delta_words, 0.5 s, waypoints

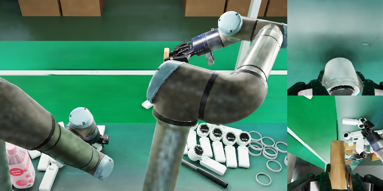R 97 582 970, -87 48 10, -12 -1 -99, 30. L -211 931 829, 1 91 42, -100 0 2, 60. Camera 962, 0 62 78, 100 0 0

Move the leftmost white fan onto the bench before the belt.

R close 30 L up 18 away 1 open 16
